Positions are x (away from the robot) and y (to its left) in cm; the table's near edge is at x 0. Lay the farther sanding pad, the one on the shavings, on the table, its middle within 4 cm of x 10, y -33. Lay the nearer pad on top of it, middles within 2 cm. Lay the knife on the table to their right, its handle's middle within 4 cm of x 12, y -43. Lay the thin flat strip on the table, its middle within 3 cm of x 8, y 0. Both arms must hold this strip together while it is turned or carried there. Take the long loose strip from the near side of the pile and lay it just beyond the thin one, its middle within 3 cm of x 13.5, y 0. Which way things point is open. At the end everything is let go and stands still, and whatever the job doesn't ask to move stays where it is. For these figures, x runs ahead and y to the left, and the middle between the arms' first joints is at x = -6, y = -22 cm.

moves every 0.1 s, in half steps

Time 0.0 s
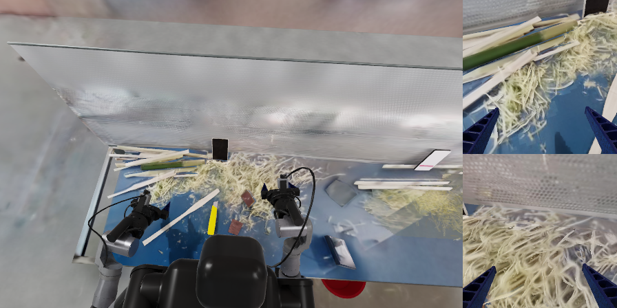C564 R551770342492556583599499510104e557767238 L418775324526559576594501467103e392747209

R480512493486494495495
R458522484468488491495
R441526483458482487491e537470597
R433530479454478483494e562450611
R436536479451476480491
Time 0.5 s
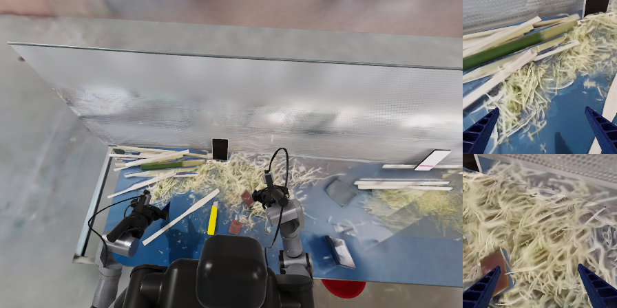C564 R537777337488581558597496525092e564759257 L418775324526559576594501467103e392747209

R439540481449478482493
R458548481450480478490
R452550482451478480493
R462552485452480482492e458436578
R467552487456484483495e440450565
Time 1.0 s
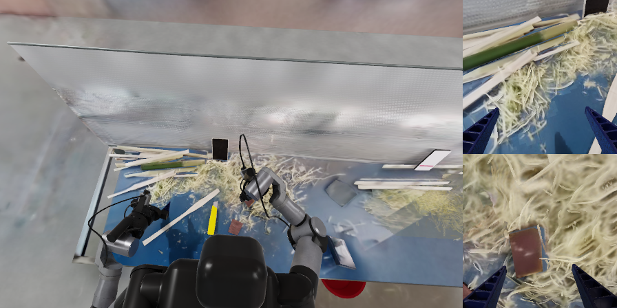C564 R525788332494598518590498544079e570738281 L418775324526559576594501467103e392747209

R478542491468490488495
R484530494478492491500
R494516498488496495500
R498504499e501486508
Re509488505
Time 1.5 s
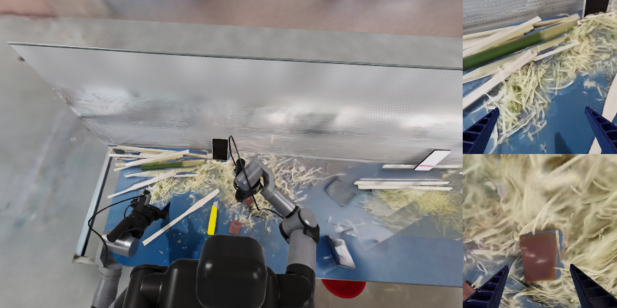C564 R521795330500600500586500550074e561733288 L418775324526559576594501467103e392747209

R504500501
hold
hold
R500514500500502500495
R498526499500504500495
R500526497
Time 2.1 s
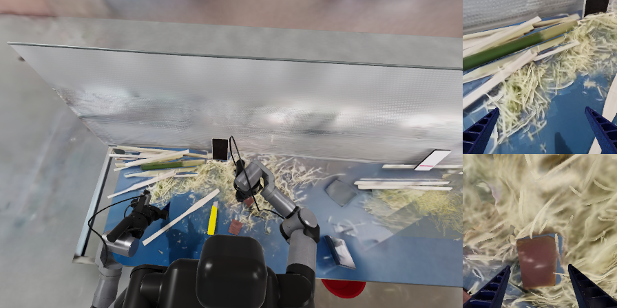C564 R521797330500600500587500549070e562733288 L418775324526559576594501467103e392747209

R498520499e510482506
R500514500e515474510
R507508504
R502504501500500500460
R500500500500500500460
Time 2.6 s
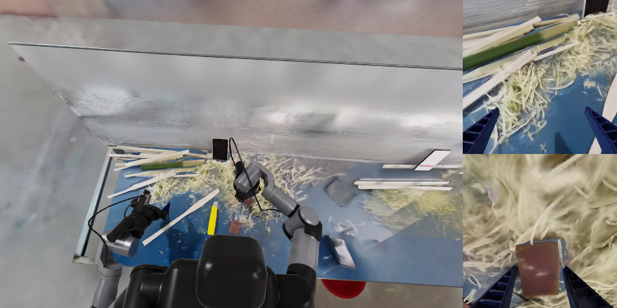C564 R521800330500600500587500549050e563730289 L418775324526559576594501467103e392747209

R500500500500500500473
R500500500500500500484
R500500500500500500484
R500500500500500500484
R500484500
R500470500
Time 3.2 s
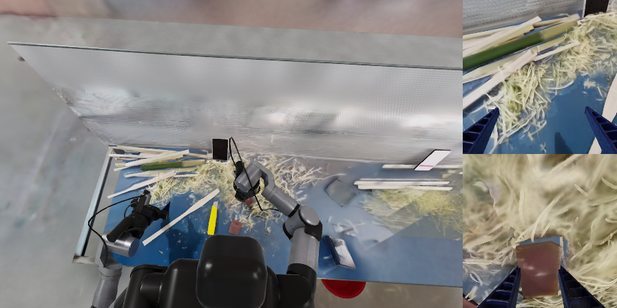C564 R521799330500600500587500549044e564729289 L418775324526559576594501467103e392747209

R500460503e514458515
R502458501e518452516
R506476505
R500494500
hold
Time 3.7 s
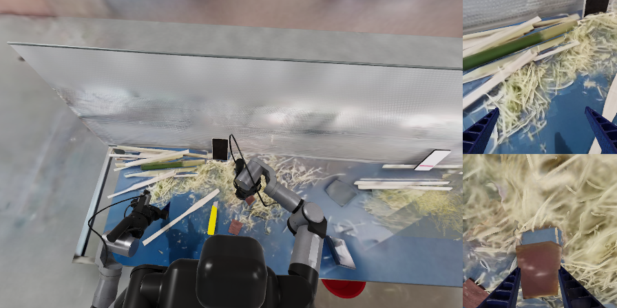C564 R521792330500600500587500549044e566723291 L418775324526559576594501467103e392747209

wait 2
R501500474
R501500448
R500500415
R497498394500500500490e553494480
R497498383e551486481
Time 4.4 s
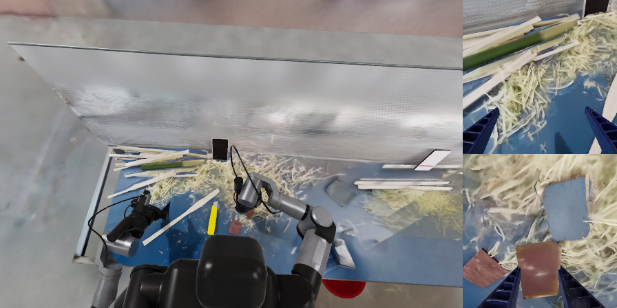C564 R521792311500600500589500546044e575725287 L418775324526559576594501467103e392747209

R500498382500498500490
R499498380
R499498380500500500490
R500502385e515494492
R498506387500500500490e510490498
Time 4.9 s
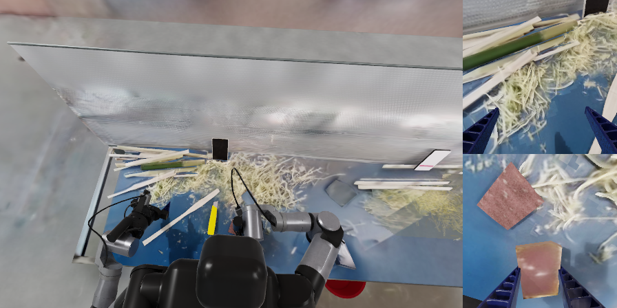C564 R520792280500600500590500544044e581726283 L418775324526559576594501467103e392747209

R501522423
R499540456
R500538479
R498528490e502484507
R497518500e501472514
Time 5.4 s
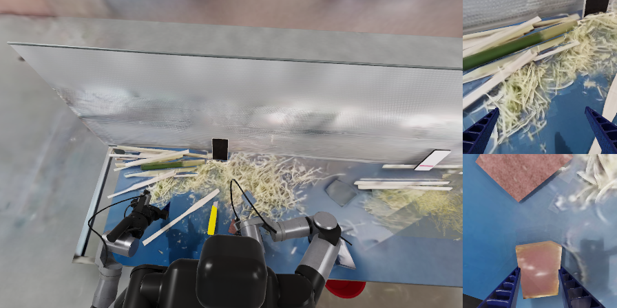C564 R520799271500600500589501545044e581727282 L418775324526559576594501467103e392747209

R505512504
R503506503500500500519
R500502503500500500519
R500500503500500500513
hold
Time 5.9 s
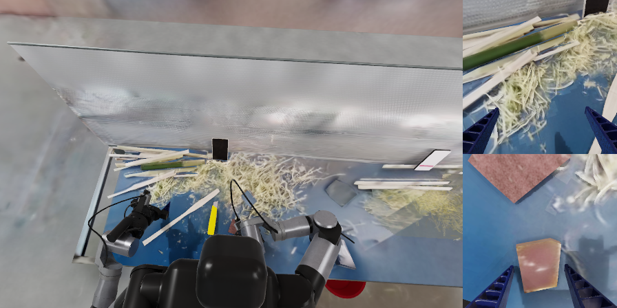C564 R521801272500600500589500545062e581725283 L418775324526559576594501467103e392747209

hold
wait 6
R500476500
R500450500
R487444521502516501500
R475448537502532501500e483452528
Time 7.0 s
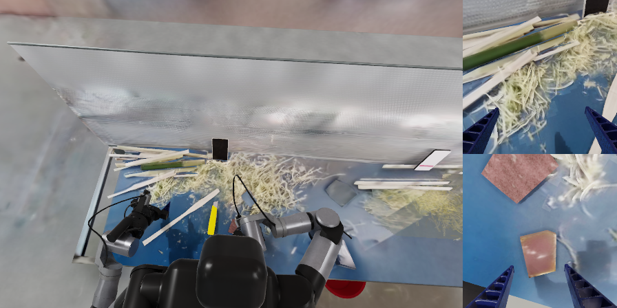C564 R519792274500600499593500537062e580721285 L418775324526559576594501467103e392747209

R465472555503546500506e475460529
R460492566503556500506
R460506561500558500507
R463512558500558500500
R465524552500556500506
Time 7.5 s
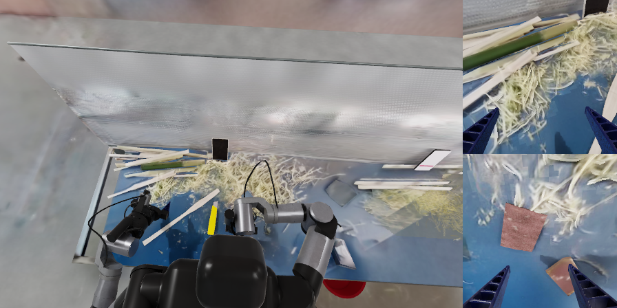C564 R509791289500600500599500486071e574718290 L418775324526559576594501467103e392747209

R468532549500554500500e474510509
R478530534500540500500e481506507
R487526523501528498500
R492514509500514500500
R497506500
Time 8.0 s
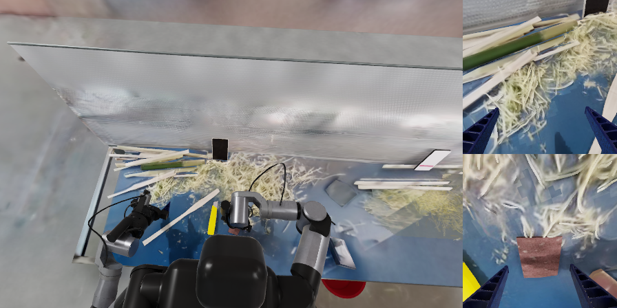C564 R505797296500600500591500459074e570721291 L418775324526559576594501467103e392747209

hold
hold
R503510503
R506520505
R506520502
R503516500
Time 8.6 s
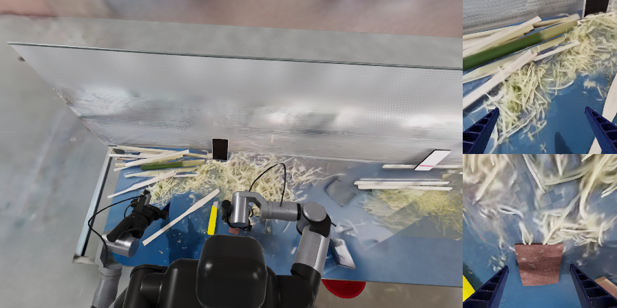C564 R505799296500600500591500460074e570722290 L418775324526559576594501467103e392747209

R500512500
R500510500
R500506500500500500460
R500502497500500500460
R500502497500500500473
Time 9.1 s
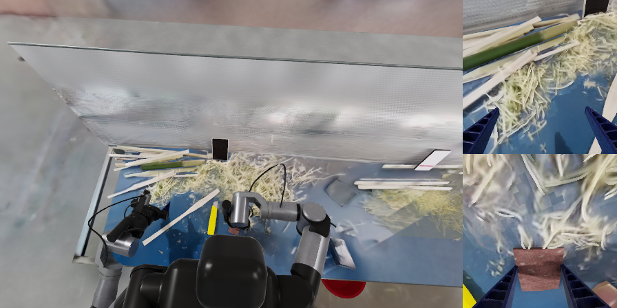C564 R506801297500600500591500459052e570722290 L418775324526559576594501467103e392747209

R498502499500500500482
R500502500500500500483
R500500500500500500483
R500486500
R500470497
R500460500
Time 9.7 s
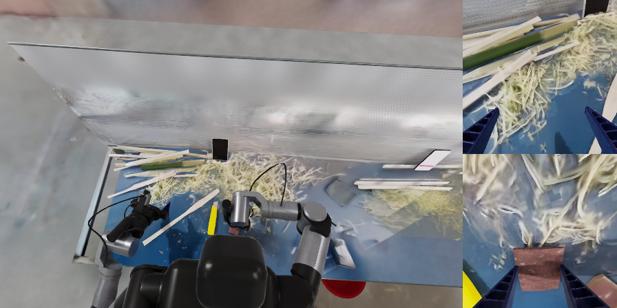C564 R506798296499600500591500459051e570721290 L418775324526559576594501467103e392747209

R500460500
R499476502
R500492500
hold
hold
R513498479
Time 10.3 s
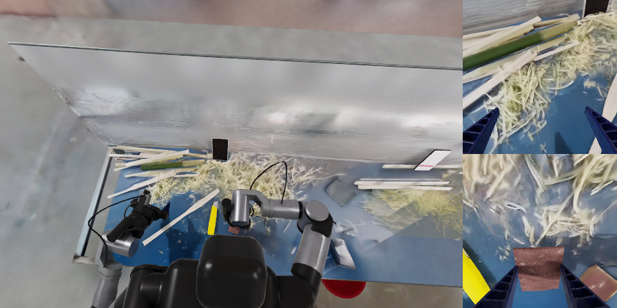C564 R506793296499600500591501459051e572719290 L418775324526559576594501467103e392747209

R524498460
R538498435
R550498416
R551500412
R550502416
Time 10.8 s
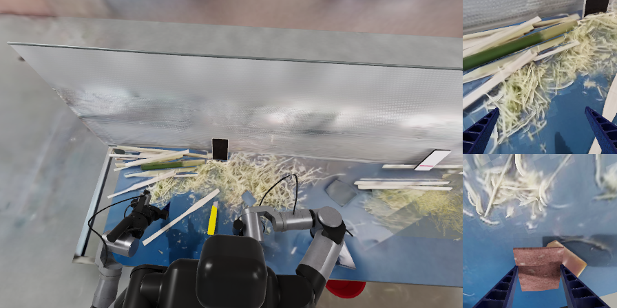C564 R517793278499600500591501458051e582719285 L418775324526559576594501467103e392747209

R535518443
R518532468e512510486
R506530484e501508496
R504522493
R500516497
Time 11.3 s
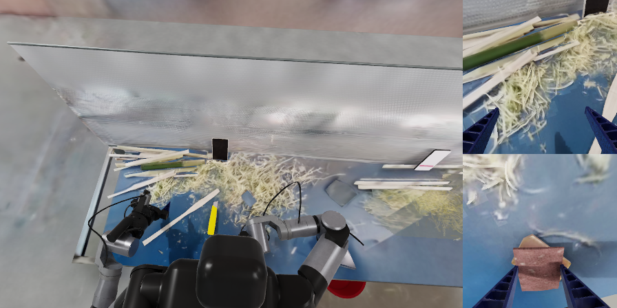C564 R520798272500600500591501459051e586721281 L418775324526559576594501467103e392747209

R500512497
R498506499500498500519
R500502500500500500519
R500502500500500500514
hold
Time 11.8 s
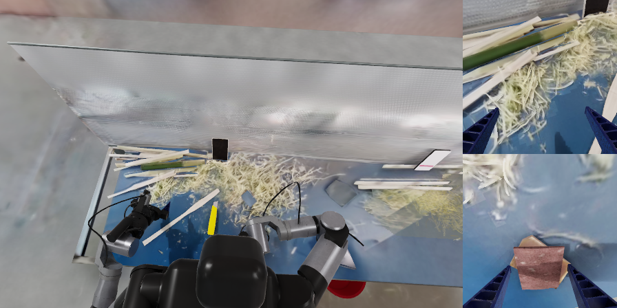C564 R520799272500600500591500459069e586721281 L418775324526559576594501467103e392747209

hold
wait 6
R499476502
R499452502
R469448526503494500500
R441454546501488498500
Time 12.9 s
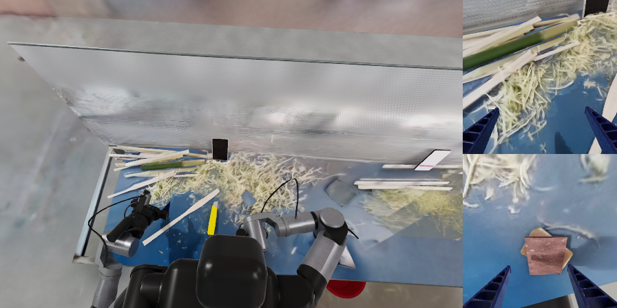C564 R518793273500600499592500461069e584718284 L418775324526559576594501467103e392747209

R419474562502484501500
R414492571502484501500
R414498568500486500495
R412498569501486498495
R414502568501484498494e407484524
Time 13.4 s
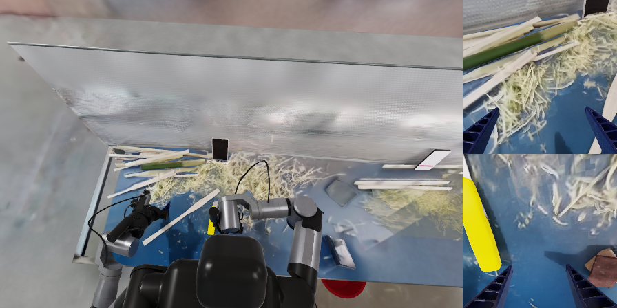C564 R496790290500600500597500476065e561717295 L418775324526559576594501467103e392747209

R415506566500484500500e406486516
R430514556501488498500
R445520542501492498500
R465518531500494500500
R479514521
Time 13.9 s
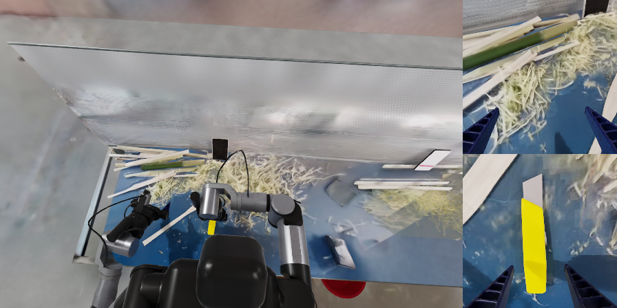C564 R479794303500600500599500488062e542716296 L418775324526559576594501467103e392747209

R489508509
R496502502
hold
hold
R499512502500498500493
R499524502500498500493
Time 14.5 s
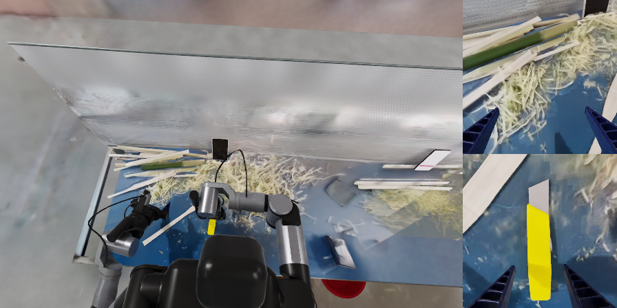C564 R478796304500600500599500489057e541717296 L418775324526559576594501467103e392747209

R500524500
R501518498
R501514498
R500510497
R498506499500500500460
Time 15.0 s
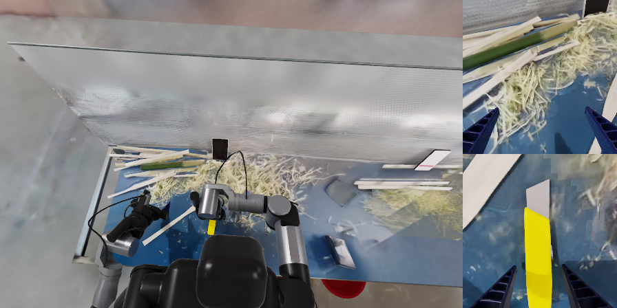C564 R478800304500600500599500489048e540719296 L418775324526559576594501467103e392747209

R498502499500500500460
R500500500500500500472
R500500500500500500483
R500500500500500500483
R498500499498500499483
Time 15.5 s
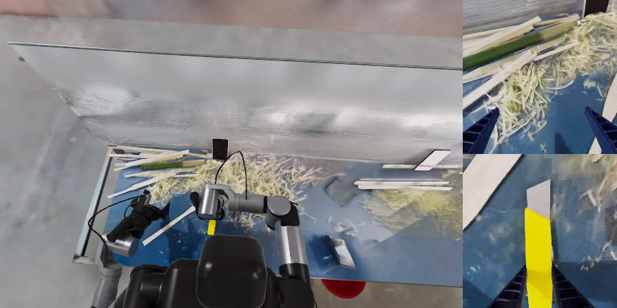C564 R478800304500600500599500489030e540719296 L418775324526559576594501467103e392747209

R498482499
R501466498
R500454500
R500454500
R497472500
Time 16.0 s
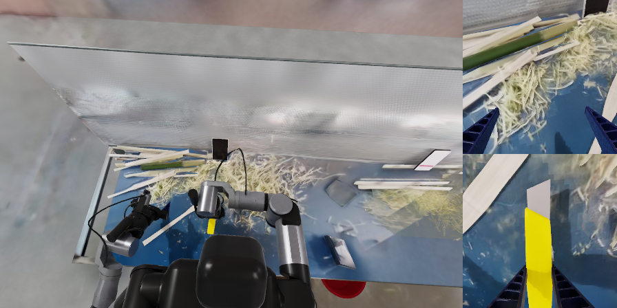C564 R478792304500600500599500489030e541715297 L418775324526559576594501467103e392747209

R500490500
hold
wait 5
R525500490
R550500480
R581500465
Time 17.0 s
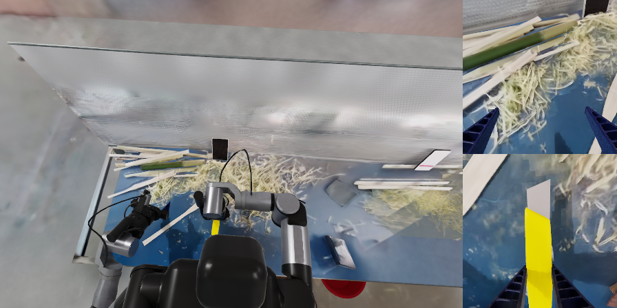C564 R485790301500600500599500488030e549714296 L418775324526559576594501467103e392747209

R603500455
R613502450
R612502449
R610500450
R610500450
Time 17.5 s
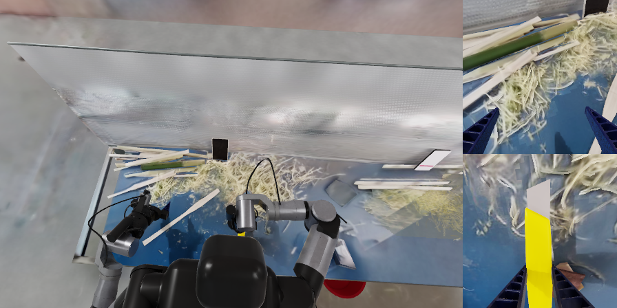C564 R515790290501600500599499488030e578712288 L418775324526559576594501467103e392747209

R610500450
R610500450
R607502451
R606504452e592470395
R573524466e560492420
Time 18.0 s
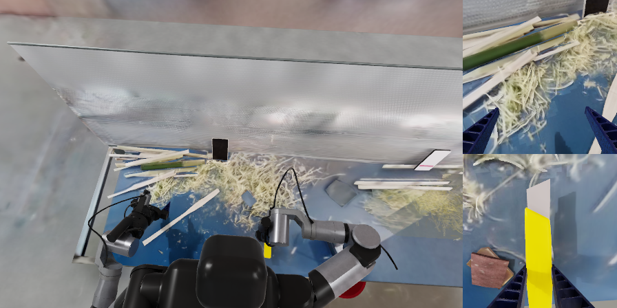C564 R543791278501600500599499489030e603706268 L418775324526559576594501467103e392747209

R541544478
R518542486
R508532494
R500520500
R500514497
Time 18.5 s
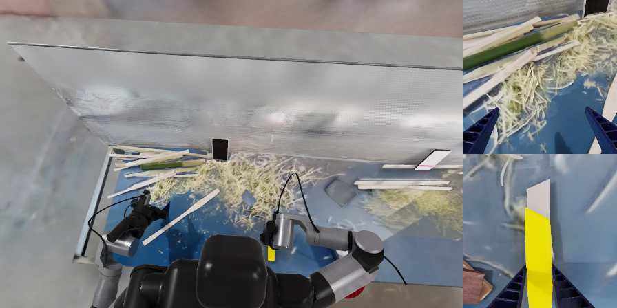C564 R547799276500600500599500489030e606708263 L418775324526559576594501467103e392747209

R498508499502500501519
R498504499500500500519
R498502499500500500514
hold
hold
